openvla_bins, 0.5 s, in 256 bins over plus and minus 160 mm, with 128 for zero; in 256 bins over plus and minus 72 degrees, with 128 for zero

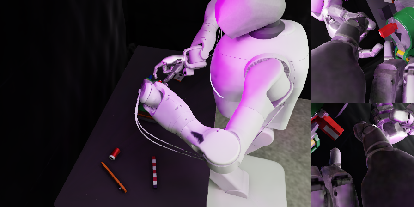R 27 -118 1180, -48 86 -16, 83 39 -39, 37, tips -51 -70 201, -48 -116 200, -28 -77 98, -6 -78 91, 12 -85 82. L 24 -77 1120, 57 -1 82, -82 -1 57, 38, tips -50 73 197, -48 120 197, -26 79 99, -6 81 93, 13 87 83. Camera 994, 0 -69 -72

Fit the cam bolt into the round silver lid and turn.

130 124 126 128 128 128 109 128 128 128 128 128 128 128 128 128 128 128 128 128 128 128 128 128 128 128 128 128 106 128 128 128 128 128 128 128 128 128 128 128 128 128 128 128
